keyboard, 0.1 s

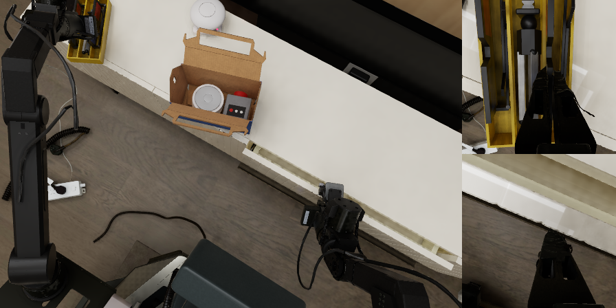R 234 900 29, 8 84 53, 99 0 -15, 0. L -373 818 489, 11 86 49, 99 -9 -7, 5. Camera 869, 0 98 18, 100 0 0

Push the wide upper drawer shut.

R> d1 w2 L> d1 f1 j1 x5
